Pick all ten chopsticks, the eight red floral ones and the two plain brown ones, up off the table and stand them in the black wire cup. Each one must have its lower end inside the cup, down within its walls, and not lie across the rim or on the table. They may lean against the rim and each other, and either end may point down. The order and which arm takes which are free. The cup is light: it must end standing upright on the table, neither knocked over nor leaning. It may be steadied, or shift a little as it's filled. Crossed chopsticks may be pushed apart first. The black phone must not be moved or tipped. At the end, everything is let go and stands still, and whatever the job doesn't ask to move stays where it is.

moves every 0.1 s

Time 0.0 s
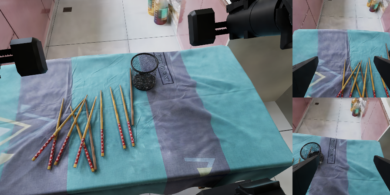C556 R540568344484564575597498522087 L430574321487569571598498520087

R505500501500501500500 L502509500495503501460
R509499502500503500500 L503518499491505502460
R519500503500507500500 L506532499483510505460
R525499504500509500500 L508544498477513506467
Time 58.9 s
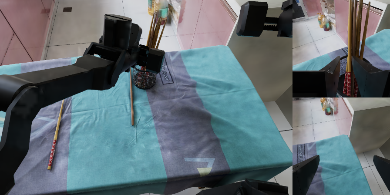C556 R571568345511565576599498488086 L494602364530550581594500465018

L454505463482494507500
L450511461480493507500
L448516460478492507500
L450519460478492507500
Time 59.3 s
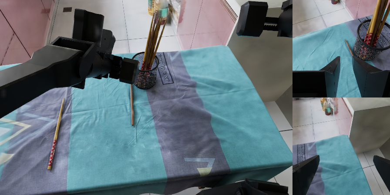C556 R571568345511565576599498488086 L474606348516573566597502475018

L451522461478491506500
L450524461477490505500
L451525461477489503500
L452526462477489503500
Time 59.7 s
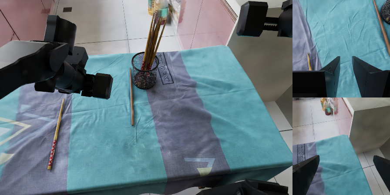C556 R571568345511565576599498488086 L454615332503591541599502488018

L453527463476489501500
L454528463476488500500
L460527468478489499500
L467526473480490498500
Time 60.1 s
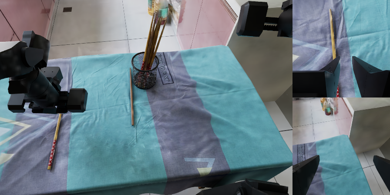C556 R571568345511565576599498488086 L437625318499600510600501504018

L479520483486493498500
L490515492490497499500
L497507498496499500500
L499503500
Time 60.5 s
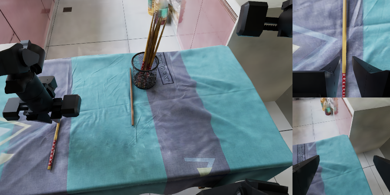C556 R571568345511565576599498488086 L433630315500600498600500508018

hold
hold
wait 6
L499506500
L499512500
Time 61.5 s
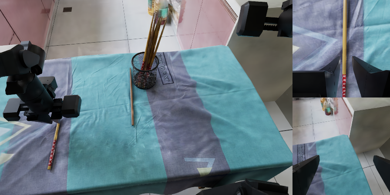C556 R571568345511565576599498488086 L433632315500600498600500508018

L499515500
L499515500
L500512500
L500507500
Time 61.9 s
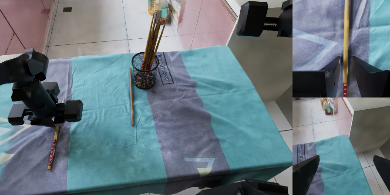C556 R571568345511565576599498488086 L432637315500600498600500508018

L499502501
hold
L500500500500500499482
L501501500500501499482
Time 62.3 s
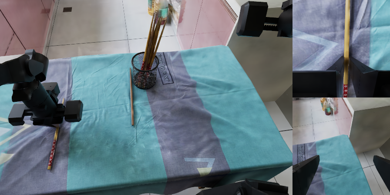C556 R571568345510565576599498488086 L432637315500600498600500508006

L500500500500500500494
hold
hold
hold
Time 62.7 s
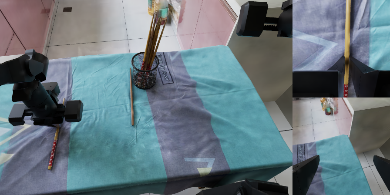C556 R571568345510565576599498488086 L432637315500600498600500508005

L501490501501501500496
L502481502
L513468511507504501496
L524459519513508501496
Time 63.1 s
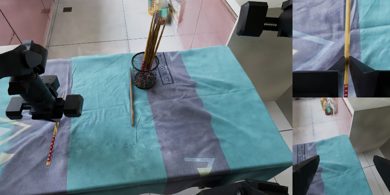C556 R571568345510565576599498488086 L436628317500600504600500504005

L534454528519511501496
L538454531520511501496
L542456533521511500496
L542456534522510499496
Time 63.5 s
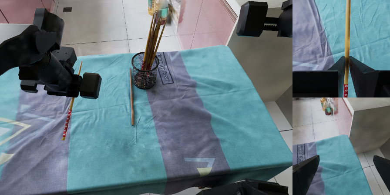C556 R571568345510565576599498488086 L451611330502595532599502489005

L543458535522509497496
L543459535522509497496
L544460536522509496496
L544461537522508495496
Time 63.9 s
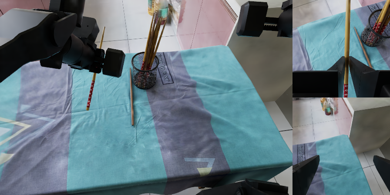C556 R571568345510565576599498488086 L468596345512581558597502477005

L546463537522507494496
L546465537522507493496
L548470538521507493496
L548472539521507492496
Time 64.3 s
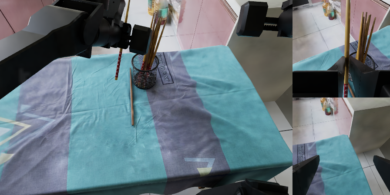C556 R571568345510565576599498488086 L485584359524561576595502469005

L544481536518506492496
L541487533516505493496
L529495523509503496496
L520498515504502498496
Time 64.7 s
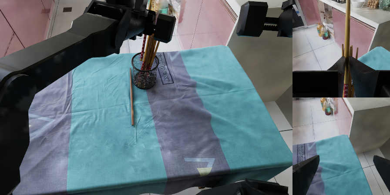C556 R571568345510565576599498488086 L502580373535541584592500462005

L508498507
L503501503
hold
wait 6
L500507498
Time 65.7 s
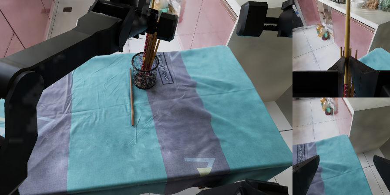C556 R571568345510565576599498488086 L503580374535541584592500462005

L500515497
L498529496
L498536495
L497538495
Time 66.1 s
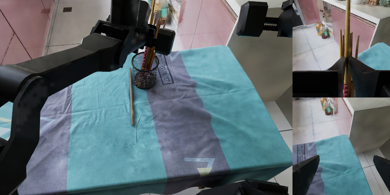C556 R571568345510565576599498488086 L503591372535541584592500462005

L498536495
L499529496
L499522497
L499512498
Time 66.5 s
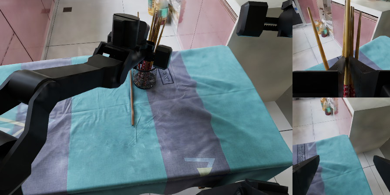C556 R571568345510565576599498488086 L502602370535541584592500462004

L499508498
L500504499500500500516
L500502500500500500516
L500501500500500500514
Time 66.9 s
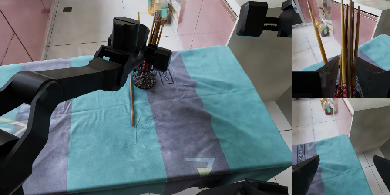C556 R571568345510565576599498488086 L502603370535541584592500462021

hold
hold
hold
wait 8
L497494494500501503500
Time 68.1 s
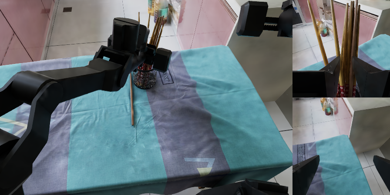C556 R571568345511565576599498488086 L502603369535541584592500462018

L495489488500502505500
L492490482499507518500
L491494479498512530500
L490501478497517538500
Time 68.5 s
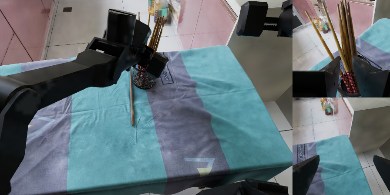C556 R571568345511565576599498488086 L499600362533552579583524450018

L490504478497521540500
L491510479496524539500
L491513480495526538500
L491517481494528536500
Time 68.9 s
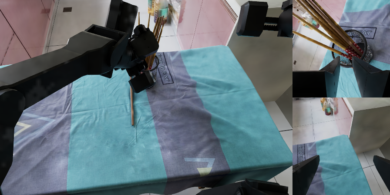C556 R571568345511565576599498488086 L495603353526572564538553424018

L492519482494531535500
L493521483493533532500
L493522484492534531500
L494523484491536528500
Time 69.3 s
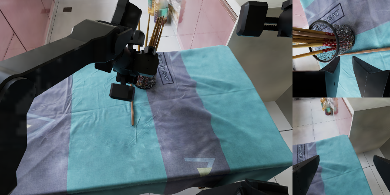C556 R571568345511565576599498488086 L492611346518588544476548416018

L493524485491537526500
L495525486490538524500
L495525488489539522500
L495526489487541519500
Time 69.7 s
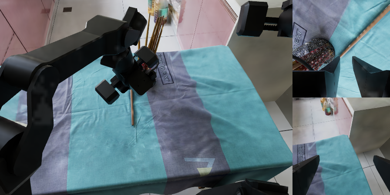C556 R571568345511565576599498488086 L490619341510596526429525434018

L495526491486541517500
L498522495487538513500
L499520497488534509500
L500515499492523505500
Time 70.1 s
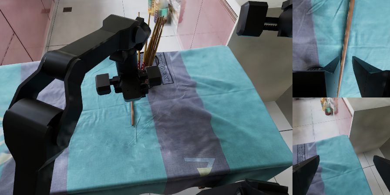C556 R571568345511565576599498488086 L488629339500600502401501483018

L499509500495515504500
L500505500497506502500
hold
hold
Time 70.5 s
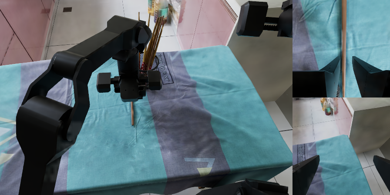C556 R571568345511565576599498488086 L488631339498600498400498492018

hold
hold
L502506500
L502512499
L501516499
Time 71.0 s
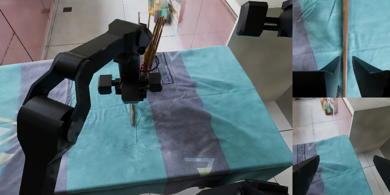C556 R571568345511565576599498488086 L489633338498600499400498492018

L501516499
L501510500
L499506500
L500502501
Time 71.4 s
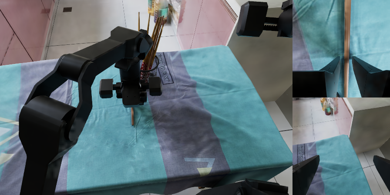C556 R571568345510565576599498488086 L489638338498600498400498492018

hold
L500500500500501499482
L500501499500501499482
L499501500500500500494
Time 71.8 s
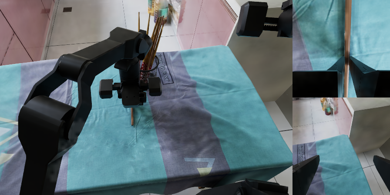C556 R571568345510565576599498488086 L489638338499600499400499492005

hold
hold
hold
L500490500501499500496
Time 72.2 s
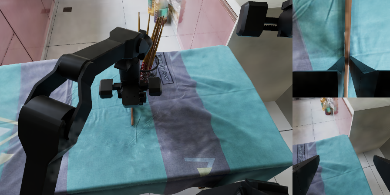C556 R571568345510565576599498488086 L489637338499600499400499492005

L501480499501498500496
L503467506505487497496
L504460510509476494496
L506457513512468490496
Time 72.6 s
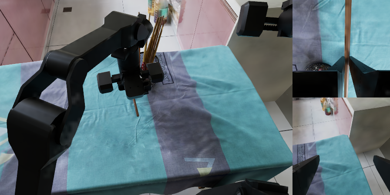C556 R571568345511565576599498488086 L490624341502600508405504470005

L506457515513465488496
L506459517512463485496
L506461517512463483496
L507462517511464481496
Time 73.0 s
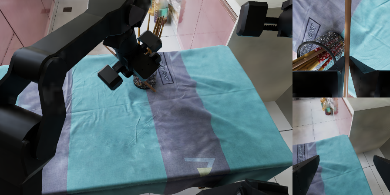C556 R571568345511565576599498488086 L493609348512595529434529430005

L507464517510464480496
L508465516509466477496
L507466517509467475496
L506467517508468473496
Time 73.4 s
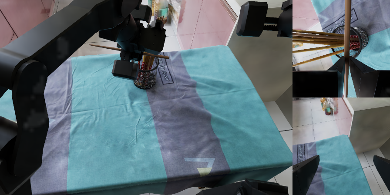C556 R571568345511565576599498488086 L496597354519586547479550416005

L507468517507469472496
L507468518506471470496
L507470518506472468496
L507471518505474466496
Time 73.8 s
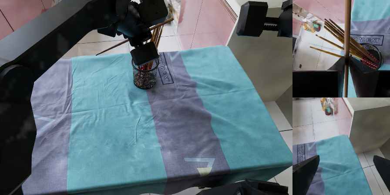C556 R571568345511565576599498488086 L499583363527570566543553427005

L507473518504476465496
L507475518504478463496
L508477518504479462496
L507484518503483465496
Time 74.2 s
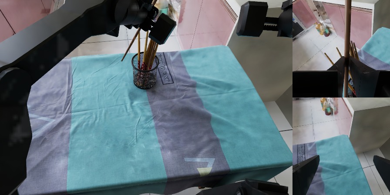C556 R571568345511565576599498488086 L502574371533550580584524451005

L507490517502487469496
L506495513501492478496
L504499511501495486496
L502499506501498494496
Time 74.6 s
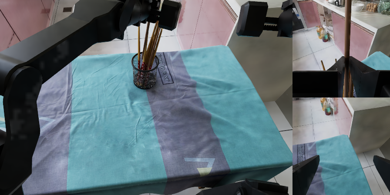C556 R571568345511565576599498488086 L504573376535539585592501462005

L501500502
hold
hold
hold
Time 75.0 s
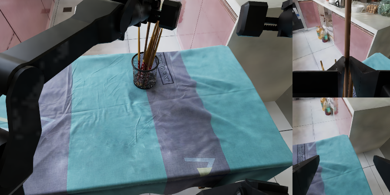C556 R571568345511565576599498488086 L505573376535539585593500462005

L500498500
hold
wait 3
L499507499
L500515498
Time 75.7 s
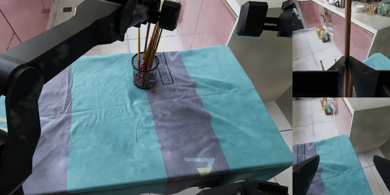C556 R571568345511565576599498488086 L504573376535539585593500462005

L499530496
L498536494
L497538494
L498535494
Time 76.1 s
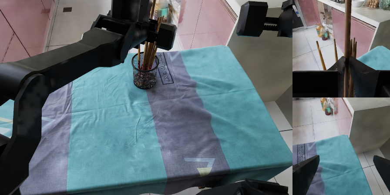C556 R571568345511565576599498488086 L503588373535539585593500462005

L499527496
L498521497
L499512498
L500509499
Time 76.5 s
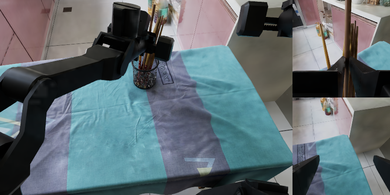C556 R571568345511565576599498488086 L503595372535539585593500462005

L499505500499500501515
L499503500499500501515
L499503500499500500514
hold
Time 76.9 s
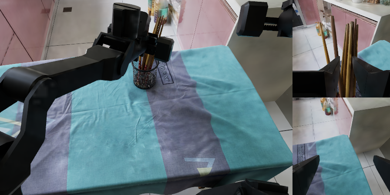C556 R571568345511565576599498488086 L503596372535539585592500462019

hold
hold
hold
hold
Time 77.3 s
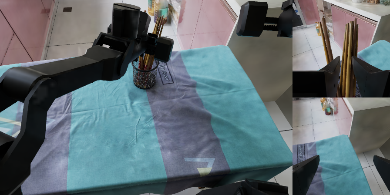C556 R571568345511565576599498488086 L503596372535539585592500462018

hold
hold
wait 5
L497495492501500500521
L494494483500500501521
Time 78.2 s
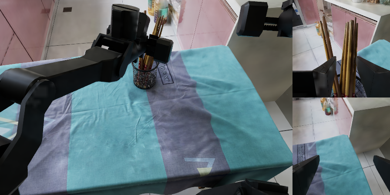C556 R571568345511565576599498488086 L502595370535540585592500462037

L489487470500500501509
L485483461
L482482456
L482483456
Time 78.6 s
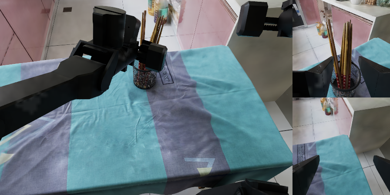C556 R571568345511565576599498488086 L496588355535539585592500462039

L486486465
L490490475
L495494488
L499498496
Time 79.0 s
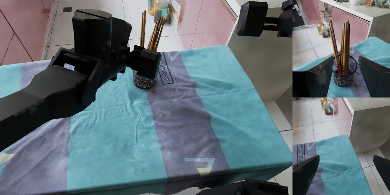C556 R571568345511565576599498488086 L493584346535539585592500462039

hold
hold
hold
hold
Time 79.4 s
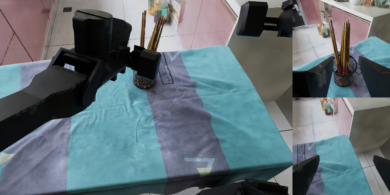C556 R571568345511565576599498488086 L493584346535539585592500462039

hold
hold
hold
hold
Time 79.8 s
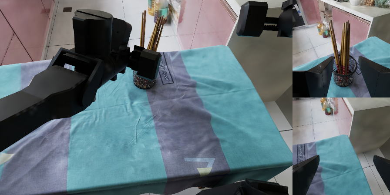C556 R571568345511565576599498488086 L493584346535539585592500462039

hold
hold
hold
hold
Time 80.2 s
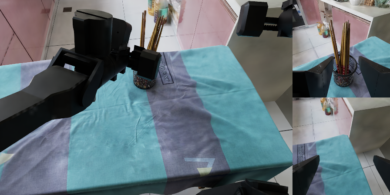C556 R571568345511565576599498488086 L493584346535539585592500462039

hold
hold
hold
hold
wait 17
done
